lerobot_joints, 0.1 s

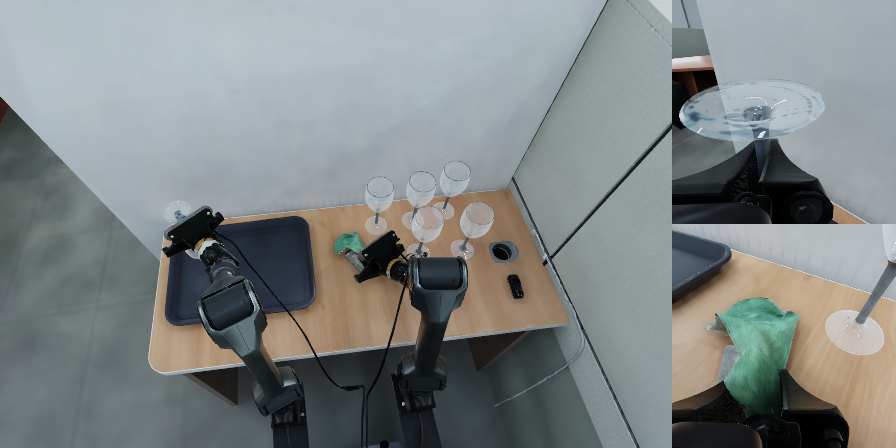R joints -10 107 -30 -53 -38 20, 360 -90 21, 66 42 -63, 52 -85 -2, 29. L joints 19 104 -49 -23 -40 15, 442 388 178, 80 57 -19, 58 -81 0, 7. Camera -173 26 1047, 54 -4 -84, -11 -99 -3
{"right_j1.pos": -10.3, "right_j2.pos": 106.9, "right_j3.pos": -29.7, "right_j4.pos": -52.8, "right_j5.pos": -38.1, "right_j6.pos": 20.1, "right_grip.pos": 30, "left_j1.pos": 19.5, "left_j2.pos": 103.8, "left_j3.pos": -49.5, "left_j4.pos": -23.1, "left_j5.pos": -40.0, "left_j6.pos": 15.3, "left_grip.pos": 7}

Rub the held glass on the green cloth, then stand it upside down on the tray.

{"right_j1.pos": -10.2, "right_j2.pos": 106.8, "right_j3.pos": -29.7, "right_j4.pos": -52.8, "right_j5.pos": -38.0, "right_j6.pos": 20.1, "right_grip.pos": 0, "left_j1.pos": 19.8, "left_j2.pos": 108.5, "left_j3.pos": -49.0, "left_j4.pos": -25.2, "left_j5.pos": -44.8, "left_j6.pos": 14.7, "left_grip.pos": 0}
